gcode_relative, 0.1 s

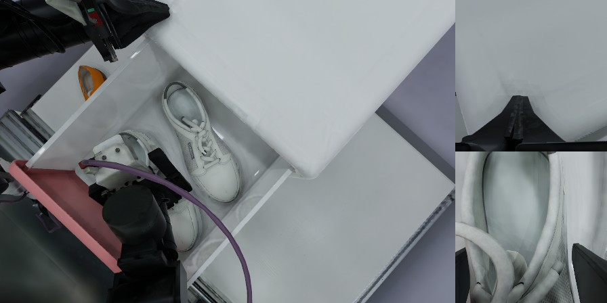R 262 86 343, 27 69 -67, 95 -32 5, 73. L 457 192 508, 90 -40 -15, -41 -91 -2, 0. Camera 364 -12 870, 4 4 -100, 68 -74 0

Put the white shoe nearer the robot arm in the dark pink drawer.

T1 G91 G1 X0.0 Y0.1 Z-0.7 A0.0 B0.0 C0.0 S31.6
T2 G91 G1 X0.0 Y0.0 Z0.0 A0.0 B0.0 C-0.2 S0.0
